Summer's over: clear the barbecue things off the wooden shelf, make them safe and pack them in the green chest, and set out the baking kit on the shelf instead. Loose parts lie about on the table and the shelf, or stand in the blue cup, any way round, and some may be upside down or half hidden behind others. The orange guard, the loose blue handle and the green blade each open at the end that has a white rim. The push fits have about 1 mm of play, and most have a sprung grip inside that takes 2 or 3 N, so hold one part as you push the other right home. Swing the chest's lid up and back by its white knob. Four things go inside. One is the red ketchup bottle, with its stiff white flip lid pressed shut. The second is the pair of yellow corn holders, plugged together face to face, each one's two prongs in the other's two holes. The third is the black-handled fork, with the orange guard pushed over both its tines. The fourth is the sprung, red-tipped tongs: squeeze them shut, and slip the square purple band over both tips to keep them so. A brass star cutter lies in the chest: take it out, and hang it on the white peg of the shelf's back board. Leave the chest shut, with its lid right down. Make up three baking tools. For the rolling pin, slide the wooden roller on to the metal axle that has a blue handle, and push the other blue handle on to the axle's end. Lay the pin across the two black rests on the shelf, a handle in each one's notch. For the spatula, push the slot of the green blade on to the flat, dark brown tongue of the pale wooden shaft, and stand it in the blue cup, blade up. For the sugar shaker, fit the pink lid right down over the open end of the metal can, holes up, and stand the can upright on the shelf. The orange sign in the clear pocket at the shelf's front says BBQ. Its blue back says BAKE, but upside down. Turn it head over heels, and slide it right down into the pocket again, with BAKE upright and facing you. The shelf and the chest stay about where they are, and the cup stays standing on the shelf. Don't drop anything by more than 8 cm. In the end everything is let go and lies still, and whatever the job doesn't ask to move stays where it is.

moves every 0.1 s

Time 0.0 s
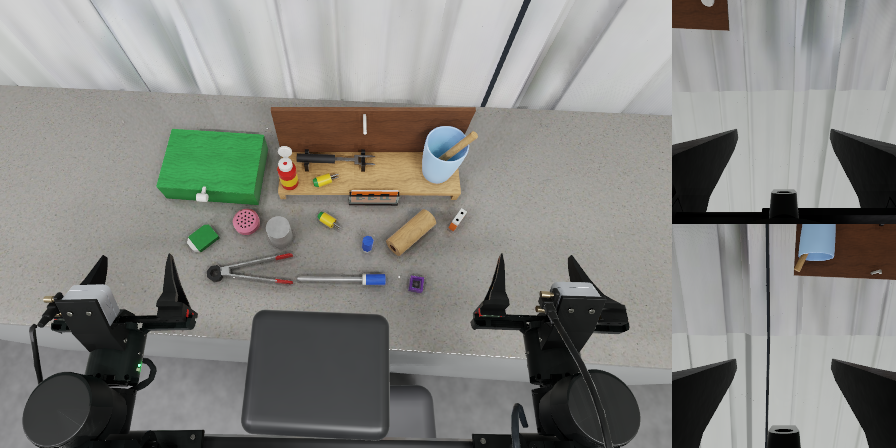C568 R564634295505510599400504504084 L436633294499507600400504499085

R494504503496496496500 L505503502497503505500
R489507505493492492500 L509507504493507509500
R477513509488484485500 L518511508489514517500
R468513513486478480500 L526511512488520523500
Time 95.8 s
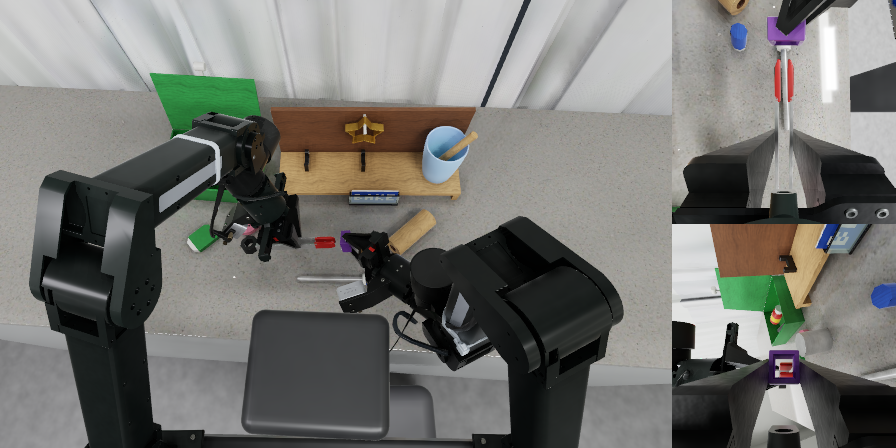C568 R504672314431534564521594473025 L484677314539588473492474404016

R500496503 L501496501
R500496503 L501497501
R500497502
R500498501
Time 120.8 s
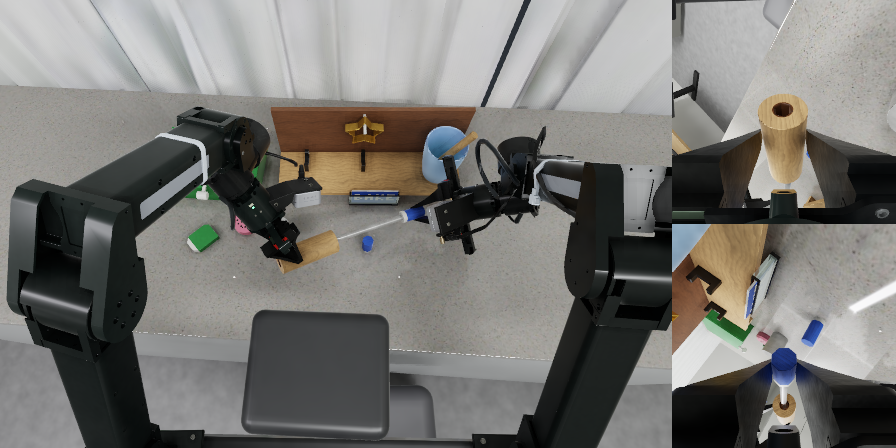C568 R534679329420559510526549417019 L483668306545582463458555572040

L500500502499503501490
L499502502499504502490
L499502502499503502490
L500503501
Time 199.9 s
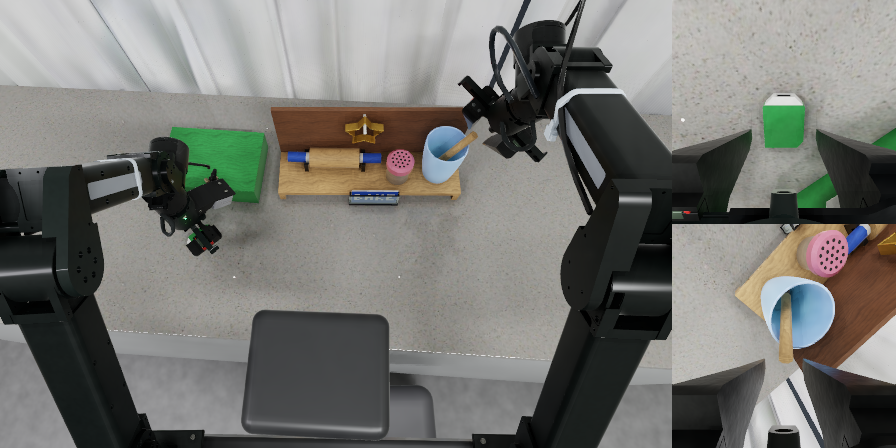C568 R560660358488594531431469565033 L431700326500600500434500575059

R497501501498500503500
R498500501
hold
R498500500
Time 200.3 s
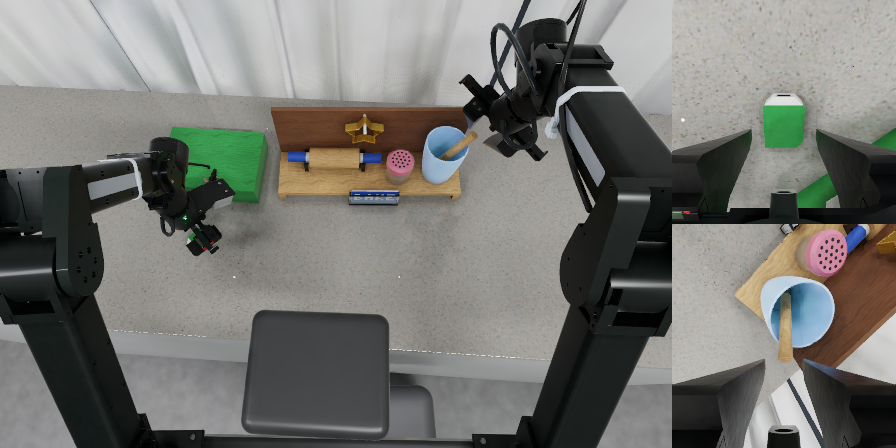C568 R560660358487594531431469566033 L431700326500600500434500575059

R497501500
R498501500
hold
hold
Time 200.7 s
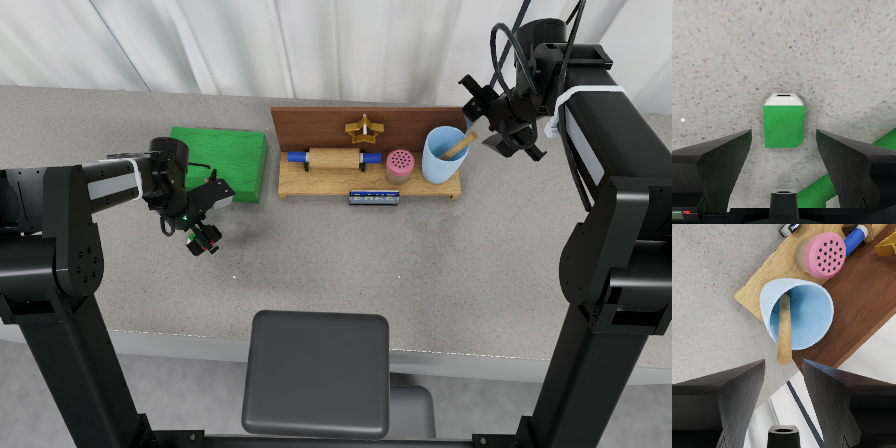C568 R560660358486594530431469566033 L431700326500600500434500575059

hold
hold
R499504501 L500504500
R499507503 L500507500
R498513505 L500512500
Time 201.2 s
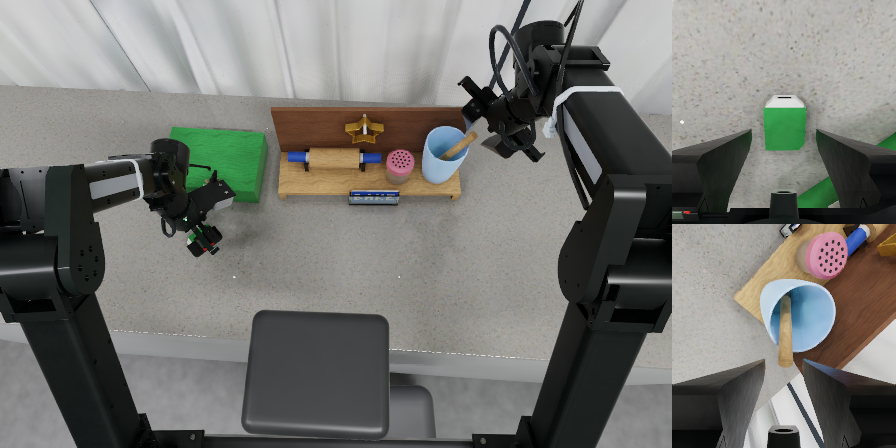C568 R560662358486594530432469566033 L431701326500600500434501575059

R497517507 L500515501
R496514506 L500512501
R497511504 L500507501
R498506502 L500503501500500500467
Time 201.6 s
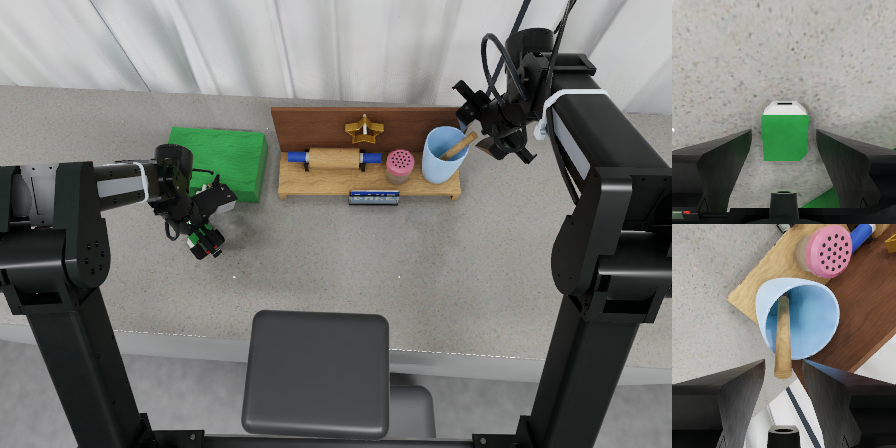C568 R559666360486594530432468566033 L432705326500600499434501575052

R499504500 L500502501500500500467
R499502499 L500501500500500500481
R498502499 L500501501500500500488
R498502499 L500501501500500500487
R499502499 L500500501500500500487
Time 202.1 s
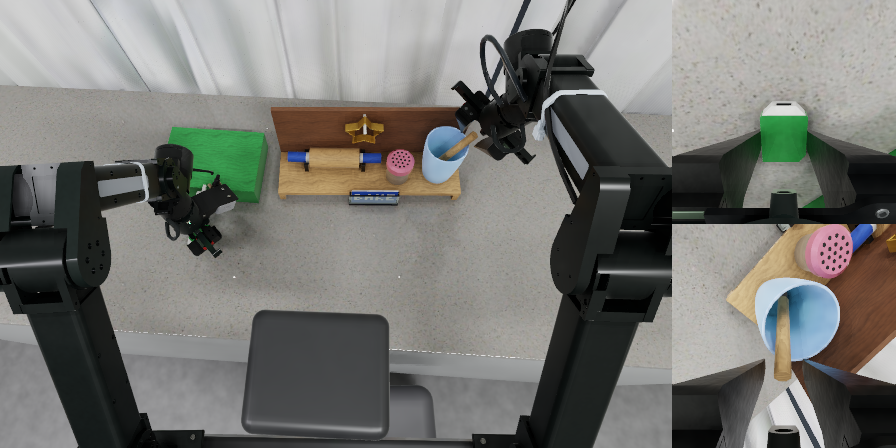C568 R559666360486594530432468566033 L431705326500600499434501575040

R499501499500500500468
R499501500500500500467
R500500500500500500482
R500500500500500500488
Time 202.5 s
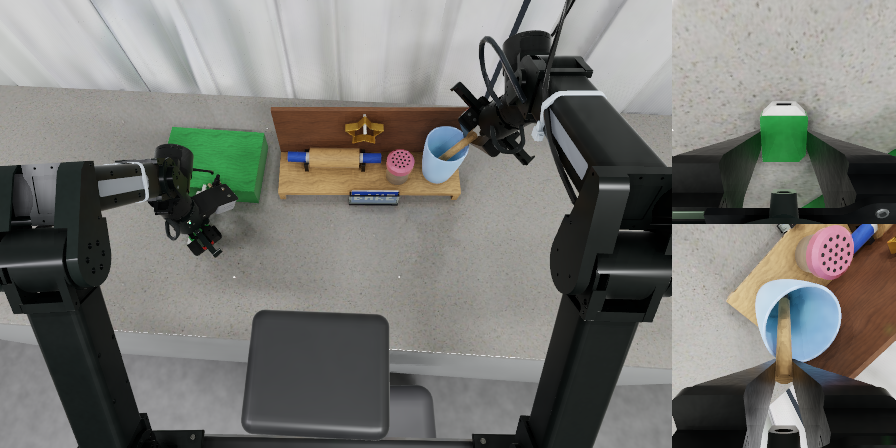C568 R559667360486594530432468566013 L431705326500600499434501575040

R500500500500500500488
R500500500500500500488
R500499500 L500499500
L500498500
R502491500 L502490500500498500490
R504484500 L504482500500495499490
R507474500 L514475500500479497490
R509466500 L523474501501465494490
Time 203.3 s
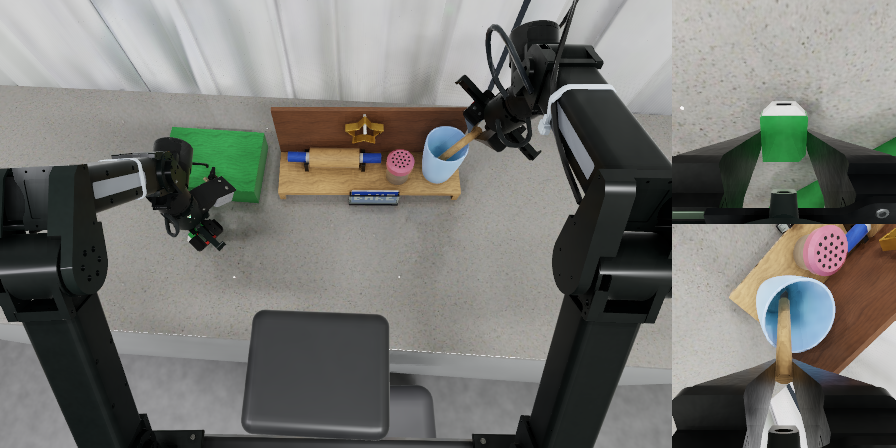C568 R560661360486594530432469566013 L434699326501600500423501563040

R509463499 L534474500499451491490
R508464498 L540475500497444490490
R508466497 L541475499494440489490
R508466497 L541474500493438489490
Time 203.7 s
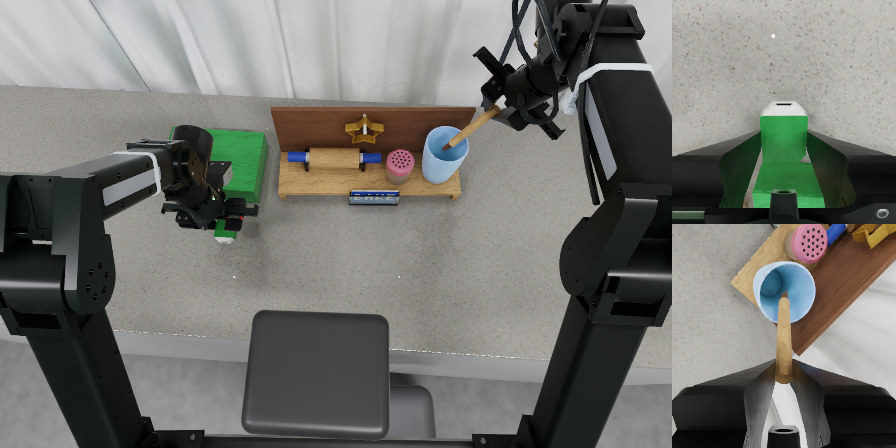C568 R563647361486594531432468566013 L449691327512599501401512501039

R508471497 L540474501491438490490
R507477496 L540474501489439490490
R502486495497501502490 L539474501486440490490
R498492494496502503490 L539474500484440490490
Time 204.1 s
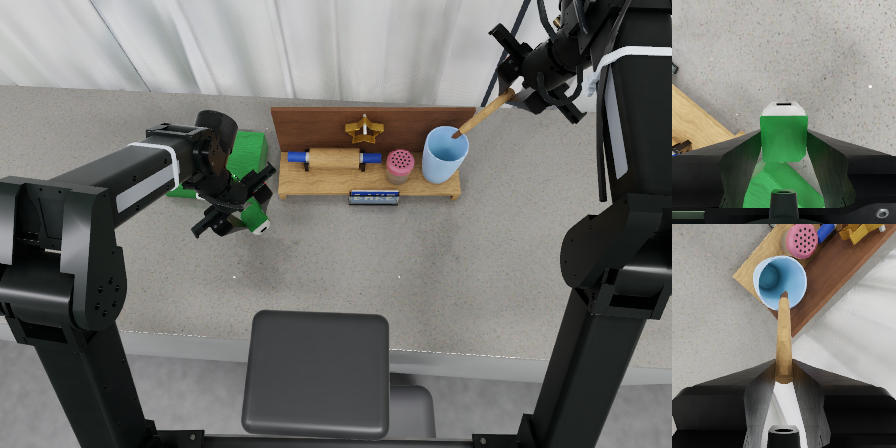C568 R565639361485594530433468567013 L464682328524597500430518431039

R482499485489510513490 L538474500482441491490
R467502476482518522490 L537475500480443492490
R452510467473527529490 L527480499483455494490
R445516463466533532490 L518485498486466496490
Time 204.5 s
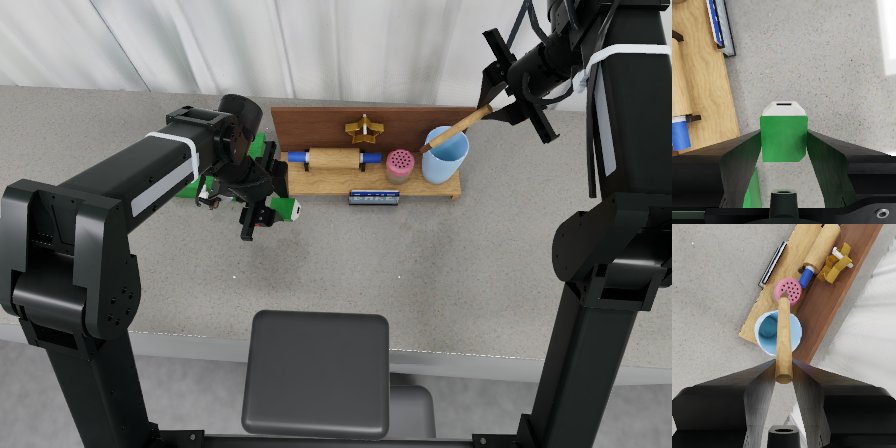C568 R552640352466593513460473588013 L477675329534594499485504401039

R443523461459536530490 L507492498492481499490
R444525461456536527490 L502495499497492500490
R445526462453535522490 L499497499
R446526464451535519490 L499497499
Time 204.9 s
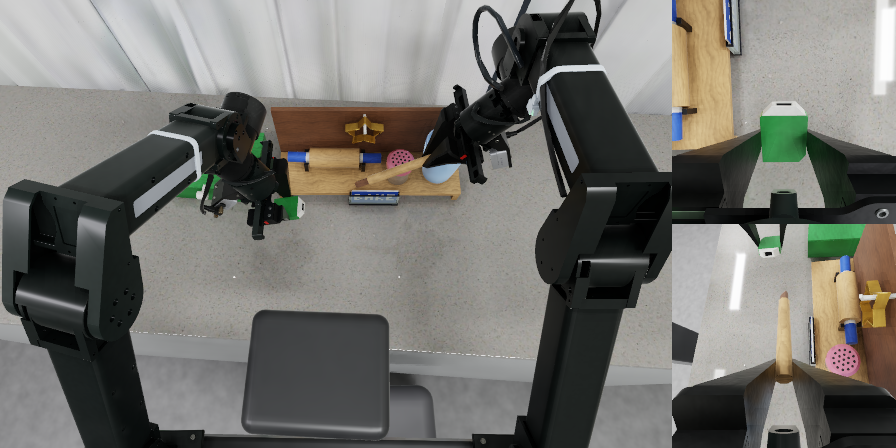C568 R532651337439578486505522598013 L479674329535594498496500400039

R452521469454531515490 L499497499
R459519473457527512490 L499497499
R475510483471518507490 L499498499
R487504491482510504490
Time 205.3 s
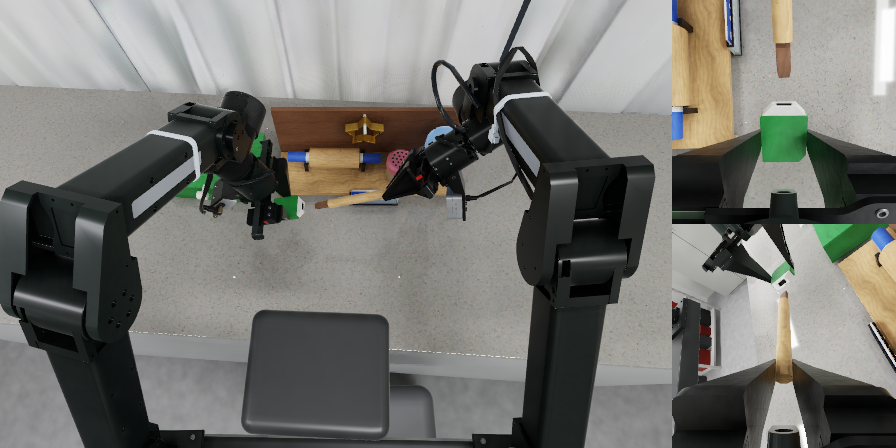C568 R519658328425561474525562575013 L479673329535594499497500400039

R496499496491505502490
R498499497494503501490
R499498497496502501490
R499498496497501501490
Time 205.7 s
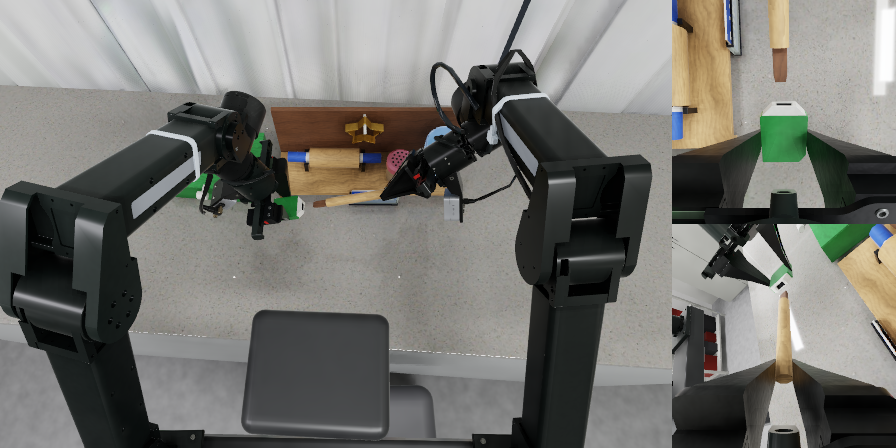C568 R518658328425560474526564572013 L479673328535594498496500400039

R499498496497501501490
R499498497497501501490
R499497497497501500490
R500498498
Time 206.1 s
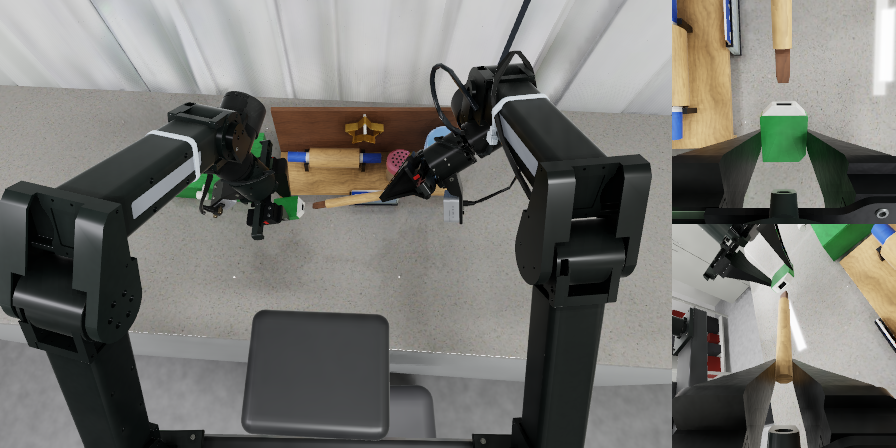C568 R518658327424559473527566570013 L479673328535594498496500400039

hold
hold
hold
hold
L500500500501499500490
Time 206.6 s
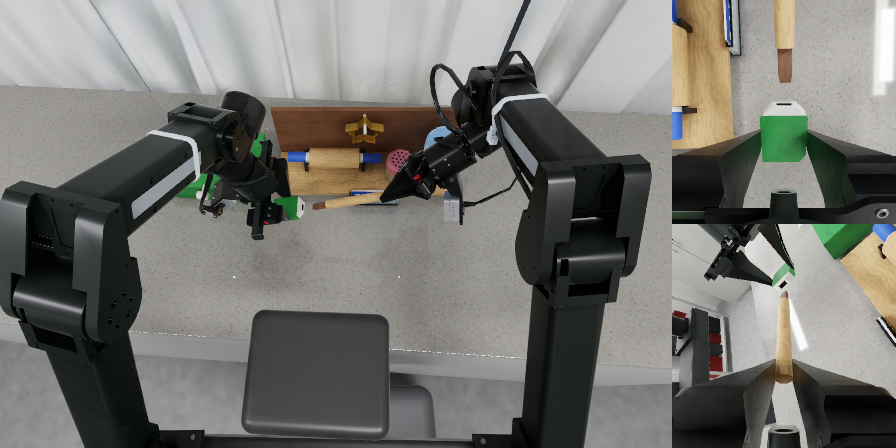C568 R518658327424559473527567570013 L479673328535594498497499400039

L500500500502498499490
L502500501503497498490
L504500501503496498490
L506499501502497498490
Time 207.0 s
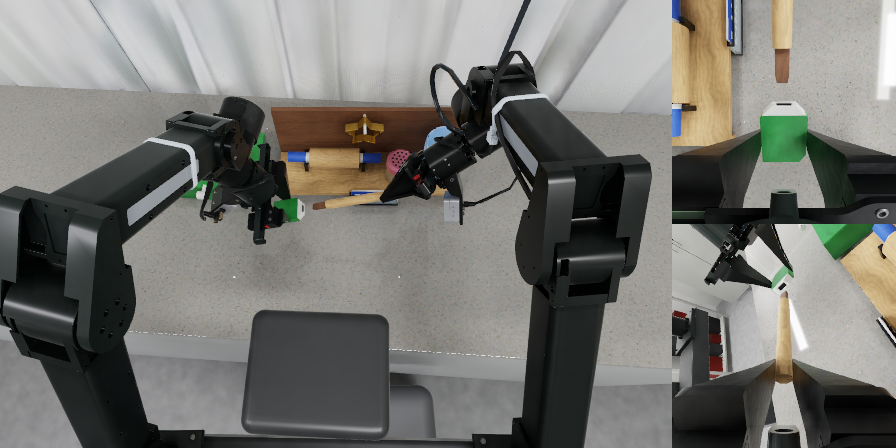C568 R518658327424559473527567569013 L479673327536593502500502400039

L508498500
L507498500
L506499500
L503499500
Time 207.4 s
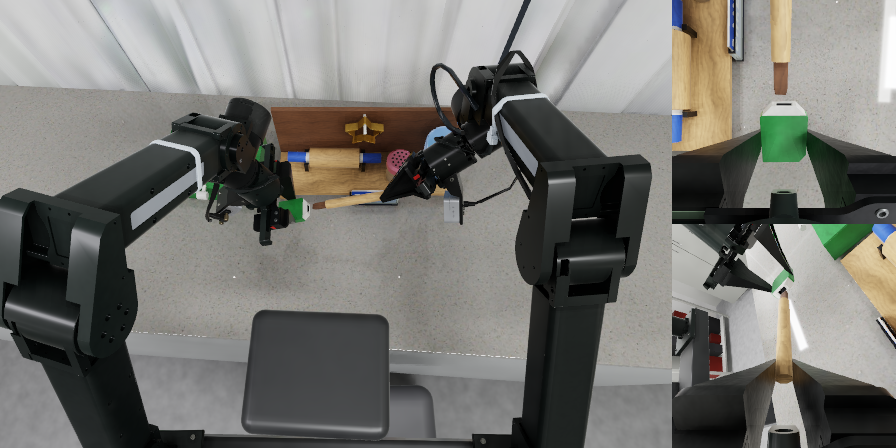C568 R518658327424559473527567570013 L481673327537593502501502400039

hold
hold
hold
hold
L501500501
